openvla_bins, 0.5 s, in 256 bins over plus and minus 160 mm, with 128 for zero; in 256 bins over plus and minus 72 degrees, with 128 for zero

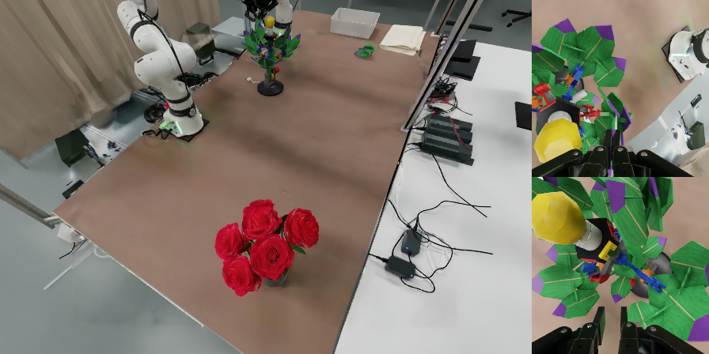R -18 -803 1286, 41 77 49, -91 30 30, 21. L -27 -758 1148, -36 66 66, -85 5 -52, 3. Camera 866, -3 -60 -80

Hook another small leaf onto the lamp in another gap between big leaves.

128 128 128 128 128 128 62 121 132 129 131 136 123 0
